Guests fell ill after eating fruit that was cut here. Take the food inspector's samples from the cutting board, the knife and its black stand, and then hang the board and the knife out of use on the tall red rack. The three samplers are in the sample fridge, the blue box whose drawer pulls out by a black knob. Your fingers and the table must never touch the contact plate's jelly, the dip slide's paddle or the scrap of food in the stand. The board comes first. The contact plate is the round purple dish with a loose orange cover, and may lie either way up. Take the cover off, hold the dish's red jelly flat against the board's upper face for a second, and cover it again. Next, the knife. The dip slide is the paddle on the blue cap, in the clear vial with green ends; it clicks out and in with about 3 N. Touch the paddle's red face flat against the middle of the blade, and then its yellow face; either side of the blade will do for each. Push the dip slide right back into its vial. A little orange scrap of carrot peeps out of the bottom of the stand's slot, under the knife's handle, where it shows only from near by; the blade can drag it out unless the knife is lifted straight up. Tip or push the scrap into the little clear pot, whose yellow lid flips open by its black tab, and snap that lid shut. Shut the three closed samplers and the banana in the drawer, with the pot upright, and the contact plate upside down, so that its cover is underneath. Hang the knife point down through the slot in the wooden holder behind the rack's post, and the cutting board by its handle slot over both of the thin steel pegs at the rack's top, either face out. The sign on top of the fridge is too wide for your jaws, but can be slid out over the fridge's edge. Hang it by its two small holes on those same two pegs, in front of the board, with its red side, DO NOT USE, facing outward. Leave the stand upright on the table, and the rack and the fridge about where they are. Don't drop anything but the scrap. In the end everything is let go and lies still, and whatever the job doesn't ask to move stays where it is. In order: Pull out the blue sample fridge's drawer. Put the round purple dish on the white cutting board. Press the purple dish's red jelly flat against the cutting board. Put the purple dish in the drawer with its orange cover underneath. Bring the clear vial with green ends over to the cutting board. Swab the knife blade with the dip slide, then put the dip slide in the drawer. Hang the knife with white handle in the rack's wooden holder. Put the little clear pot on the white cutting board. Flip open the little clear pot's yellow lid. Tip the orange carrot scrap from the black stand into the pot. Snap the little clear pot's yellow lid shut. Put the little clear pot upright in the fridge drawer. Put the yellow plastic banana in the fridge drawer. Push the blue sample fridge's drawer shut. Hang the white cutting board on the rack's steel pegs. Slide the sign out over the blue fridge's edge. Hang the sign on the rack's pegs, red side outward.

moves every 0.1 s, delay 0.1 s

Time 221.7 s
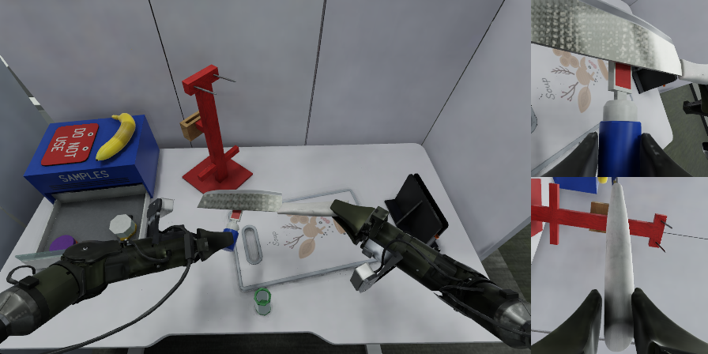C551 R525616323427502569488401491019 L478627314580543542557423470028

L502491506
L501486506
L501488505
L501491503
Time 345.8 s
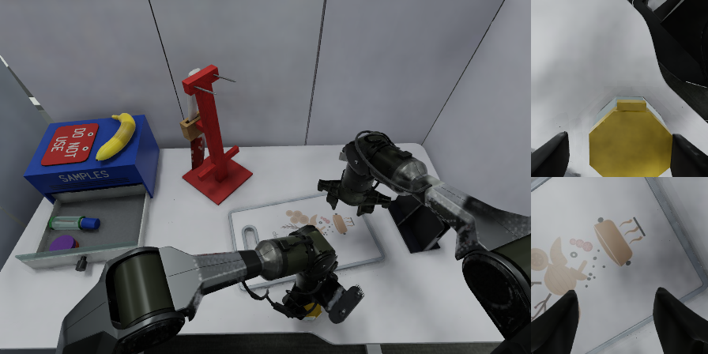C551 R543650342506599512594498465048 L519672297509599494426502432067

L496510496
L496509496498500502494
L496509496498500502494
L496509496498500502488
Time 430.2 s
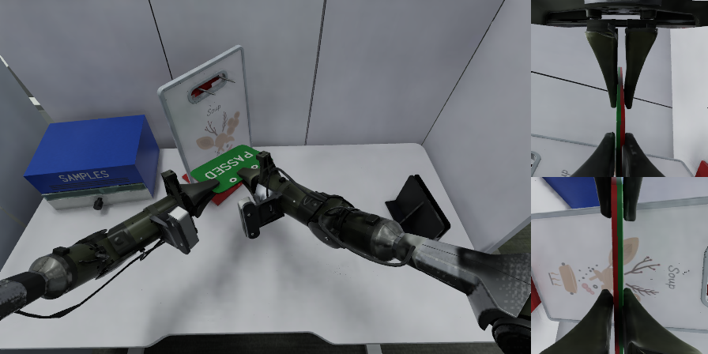C551 R482618346432527569489404526005 L472617337573509568512596475005

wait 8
R500500500500500500529
R500500500500500500529
R500501500500500500521
R500503500 L501498500
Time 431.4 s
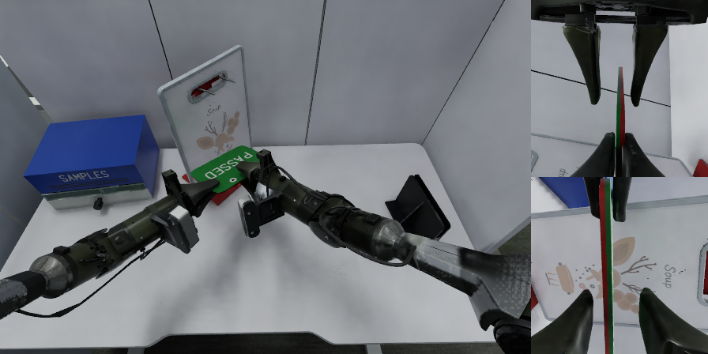C551 R482617346432526569489404525031 L472618338572510568512596474005

R500504500 L501498500
R500504500 L501498500
R500504500 L501497499
R510500490 L501497499
R521497480 L501497500
R523496477 L501497500
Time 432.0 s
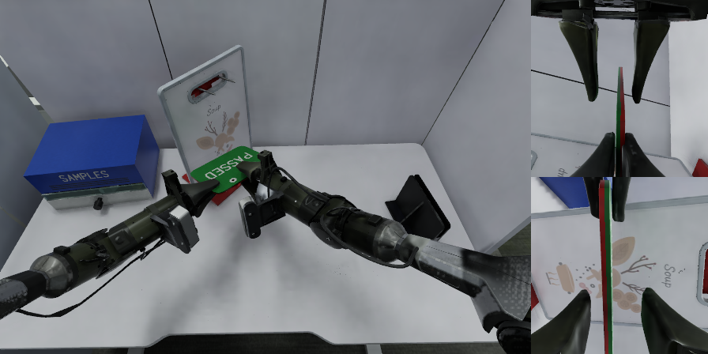C551 R483616344432526569489404525032 L472618338572510568512596474005

R524490485496499504527 L501498499
R525485494493498508527
R523483505489498511515 L500495505495499494495
R519483511487497513500 L500492510489498488495
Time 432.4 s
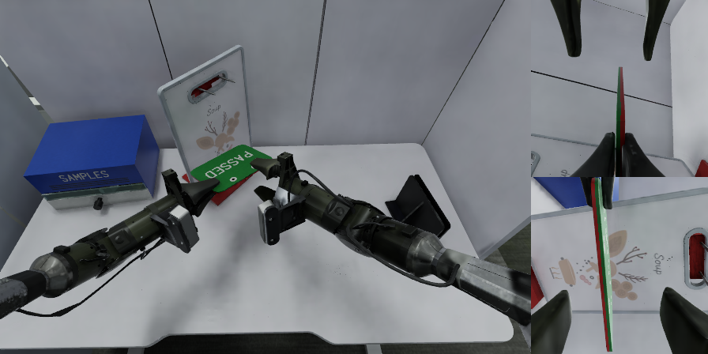C551 R492611340430524567496405530058 L472617338573509568513596474005

R516482515486497514500 L500489514484497483495
R514479517486497515500 L499490516482496481495
R513480518486497515500 L498492517481495481495
R513483519486497515500 L498493518480495481495
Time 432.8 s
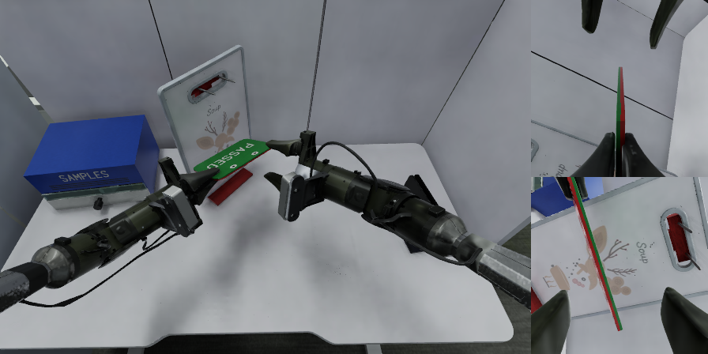C551 R496604345425521562509409541058 L472612342572505569529588462005

R514485520485497515500 L498493518480495481495
R514485520485498515500 L498493518480496481495
R513485521485498515500 L498493517481496481495
R512485522485498515500 L498492517481496481495
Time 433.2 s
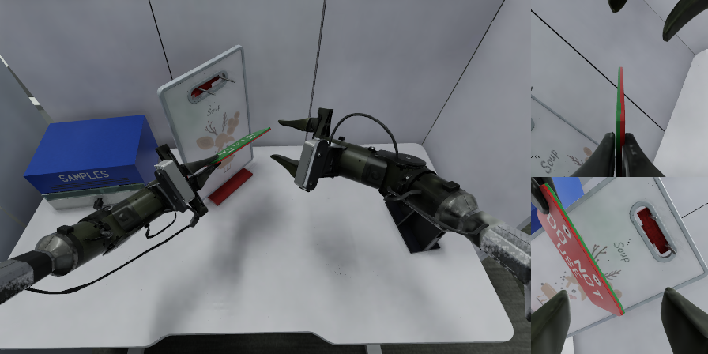C551 R501596352419514557524420555058 L472608348570504571550568447005

R505488525484497515521 L498493517481496481495
R499490527484497515521 L498492518481496480495
R490495527486498514511 L499493518481496480495
R485499526487499512500 L499492518481496480495
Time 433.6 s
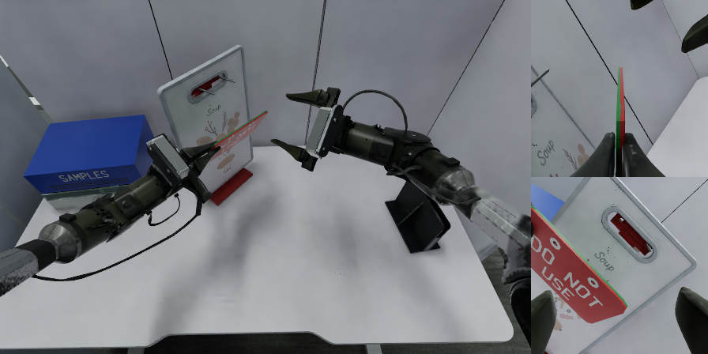C551 R501591359415508552534434567079 L472604353568503573565545439005

R481502525489499511500 L499492518482496480495
R479502523490499510500 L498493517483497480495
R483502515493499507500 L498496512487497486495
R486502513494500506500 L498497510488498488495
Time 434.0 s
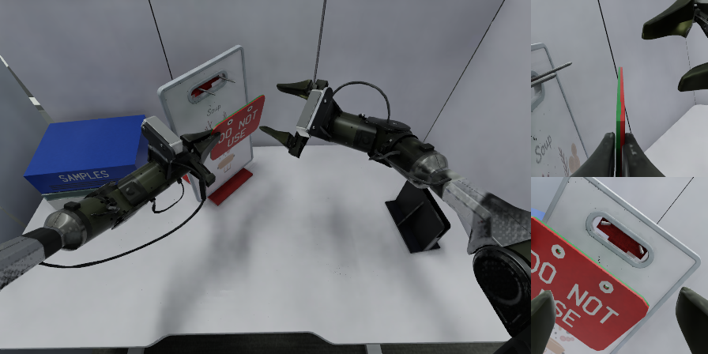C551 R496592366414505550539445573079 L472601358566501575573520435005

R487502512495500506500 L498498510489498490495
R488502513495501506500 L498498510490498490495
R489502512495501505500 L499499509491498492496
R493502510495501503500 L499501506494498495495
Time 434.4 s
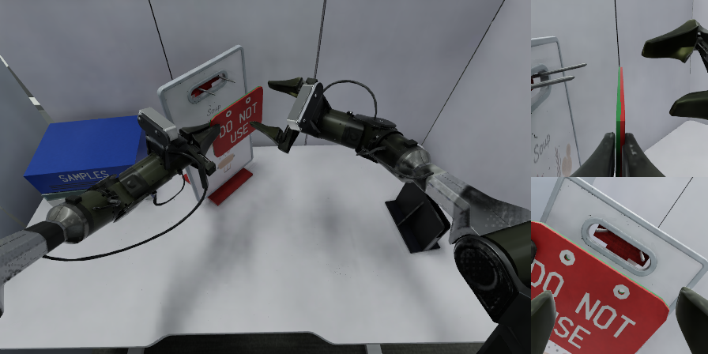C551 R492592369413502549541449576079 L472599361565500576576506435005

R497502508496501502500 L499500507493498494495
R499503506497502501500 L499499507493498493495
R500505505 L498498509491498491495
R500505505 L498498509491498490495
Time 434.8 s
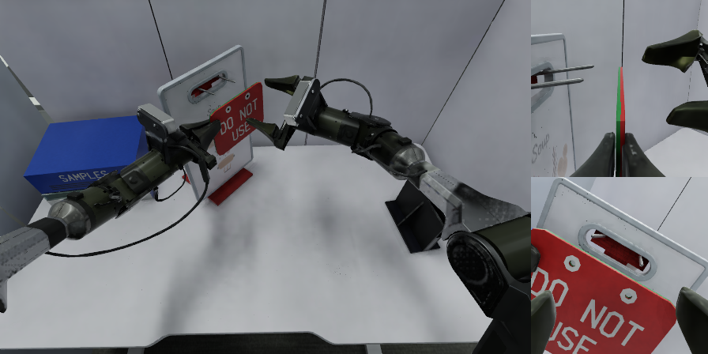C551 R491591370413501549542452577079 L472598362564500576576498436005

R501505505 L498499508492499492495
R501504504 L498501505495499496495
R501503503 L498502503497499498495
R500501502 L498503503
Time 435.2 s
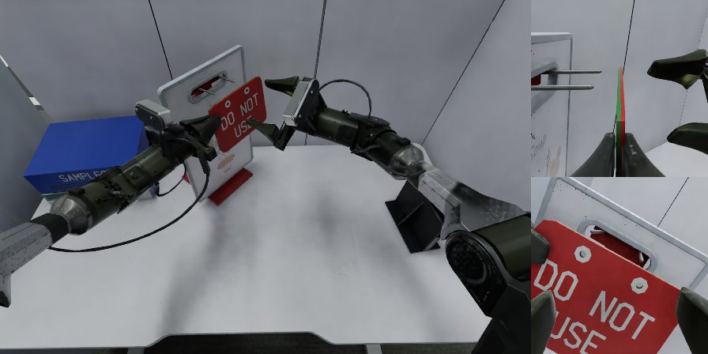C551 R491592371413502550543452577079 L472596364564499577576488436005

L498503502
L498503502
L498503502
L498502502
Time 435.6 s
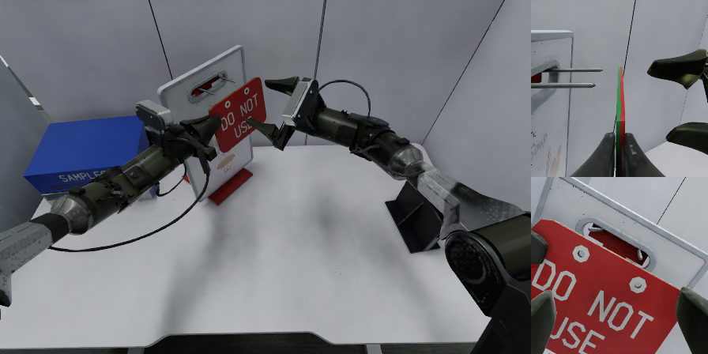C551 R491592371413502550543453577079 L472597364564500577576487437005

L499501501
hold
hold
hold
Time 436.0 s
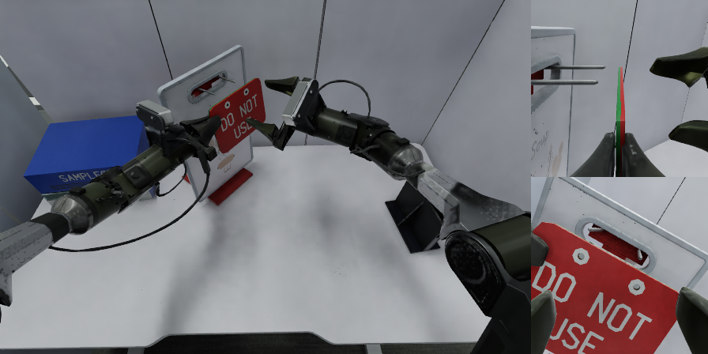C551 R491592371413502550543453577079 L472597364563501577577487437005

hold
L496494500500500501495
L493489500
L490485500500499502495
L489482499
L492485498
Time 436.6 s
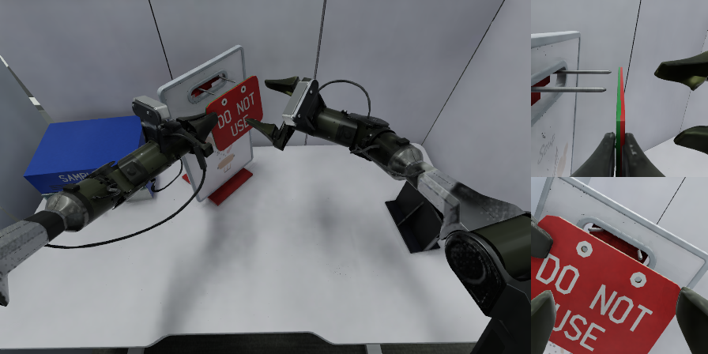C551 R491592371413502550543453577079 L470595365563502578577487438005

L496490497
L499495497
L499496498
L499496498
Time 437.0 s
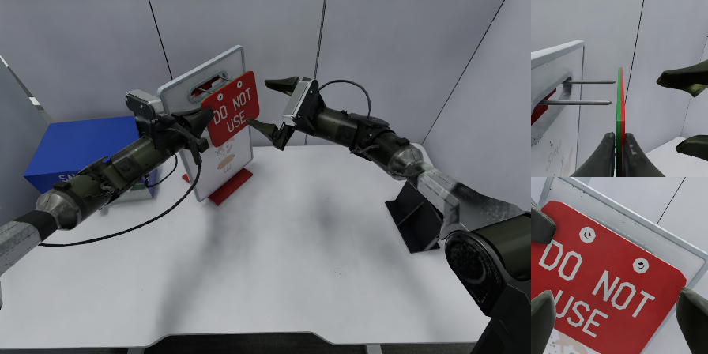C551 R491592371413502550543453577079 L469593365563502578577487438005

L499496498
L499497498
L499497499
L500499499
hold
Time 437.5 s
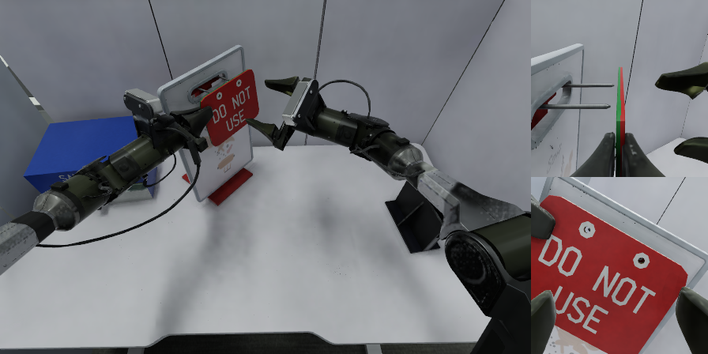C551 R491592371413502550543453577079 L469592364563502578577488438005

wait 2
L499501501
L498501501500501500495
L497501502
L496501503
L497501504
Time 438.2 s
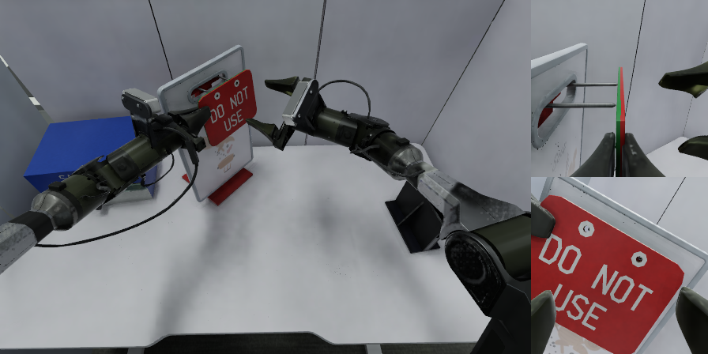C551 R491592371413502550543453577079 L468592365563502578578488438005

L497501504
L496502505
L495503506
L495502506
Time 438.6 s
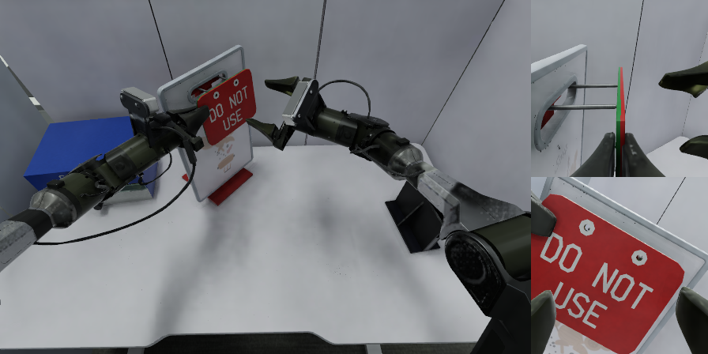C551 R491592371413502550543453577079 L467592365564502577577489437005

L496502505
L496502504
L496501504
L497501503
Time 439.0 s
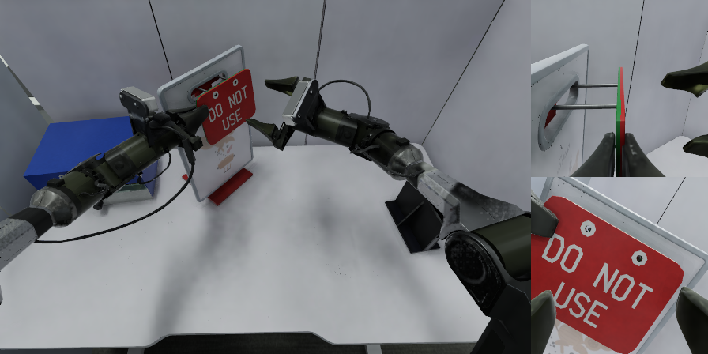C551 R491592371413502550543453577079 L467592366564502577577489437005

L497501503
L498501502
hold
hold
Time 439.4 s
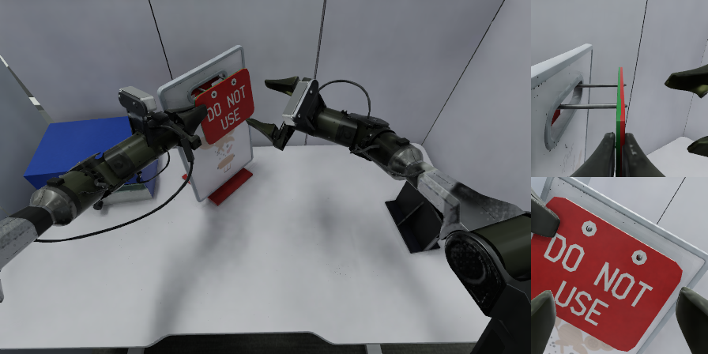C551 R491592371413502550543453577079 L466592366564502577577488437005

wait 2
L499501502500500501495
L497501504501500502495
L495501505502500503495
L496501505503501504495
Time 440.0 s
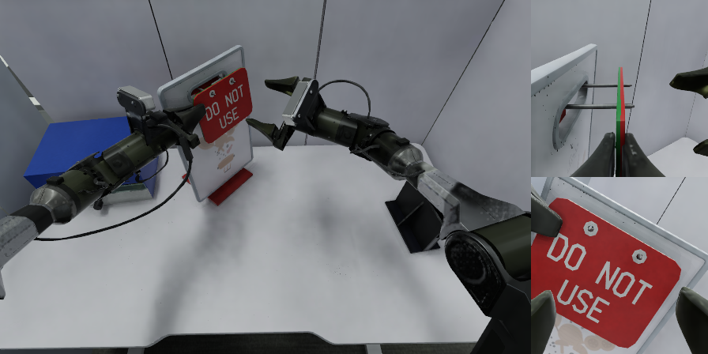C551 R491592371413502550543453577079 L464593368563502578577488438005

L497501504504501505495
L497501503504501505496
L499501501503501504495
L501500500502501503495
